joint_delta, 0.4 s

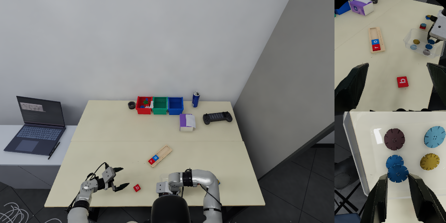R joints -94 -26 85 -6 93 79 -10, 219 -26 42, 5 0 -100, 100 -6 5, 28. L joints -57 102 -84 7 -85 -21 -60, 269 226 164, 43 -80 -42, -88 -48 2, 83. Camera -48 17 1029, 65 -2 -76, -3 -100 0

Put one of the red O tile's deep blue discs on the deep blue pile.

R521515532513473465507494 L500500500500500500500501
